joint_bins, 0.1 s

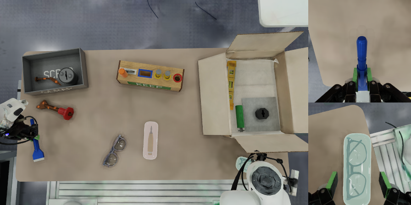R joints -23 -46 42 -167 8 121 109, 270 -419 49, -11 -40 -91, -97 26 0, 80. L joints 10 -1 6 -131 0 109 4, 388 520 49, -36 -10 -93, 26 -97 0, 19. Camera 445 -2 904, 11 1 -99, 1 -100 -1

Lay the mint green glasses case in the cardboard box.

127 130 129 127 128 131 129 235 125 120 125 120 126 131 125 0
